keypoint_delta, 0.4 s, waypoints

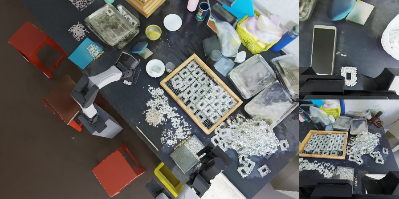R 306 1106 -43, 53 67 52, 70 -1 -71, 74. L -134 1305 423, 11 94 31, 93 1 -36, 74. Camera 1320, 0 98 22, 100 0 0

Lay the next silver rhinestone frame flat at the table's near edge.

R500500500500500500500500500 L499502499496500501505500499
